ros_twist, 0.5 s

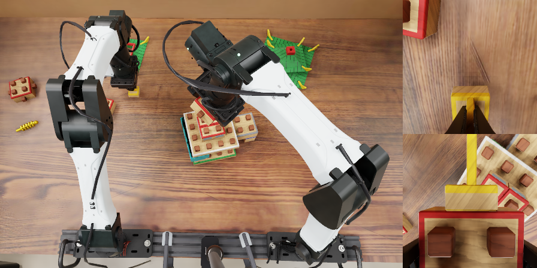R 304 4 218, 17 18 -97, -68 -69 -25, 63. L 448 245 52, -6 1 -100, 100 1 -6, 5. Camera -7 14 837, 36 2 -93, 2 -100 -1

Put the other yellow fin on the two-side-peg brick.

right_twist: {linear: {x: 0.000, y: 0.000, z: -0.001}, angular: {x: 0.00, y: 0.00, z: 0.00}}
right_gripper: {position: 0.023}
left_twist: {linear: {x: -0.036, y: -0.039, z: 0.179}, angular: {x: 0.07, y: -0.24, z: -0.29}}
left_gripper: {position: 0.000}
